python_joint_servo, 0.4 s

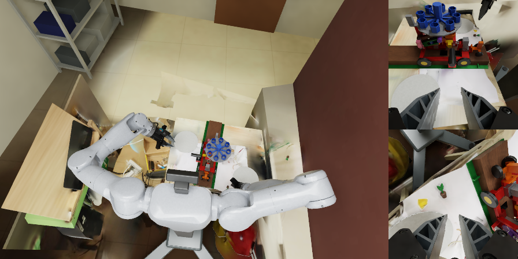R joints 61 -31 -131 -138 -30 18 -6, 198 -256 92, 38 30 -87, 51 72 47, 15. L joints 33 -27 -20 -98 -35 14 -64, 369 109 191, -6 -71 -70, -100 9 0, 28. Camera -155 -47 1355, 48 3 -88, 10 -99 2
right.servo_j([1.066, -0.533, -2.285, -2.412, -0.524, 0.309, -0.097])
right.gripper.move(0.015)
left.servo_j([0.576, -0.477, -0.353, -1.718, -0.604, 0.247, -1.109])
left.gripper.move(0.028)

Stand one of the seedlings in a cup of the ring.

right.servo_j([0.998, -0.484, -2.286, -2.391, -0.627, 0.361, -0.100])
right.gripper.move(0.014)
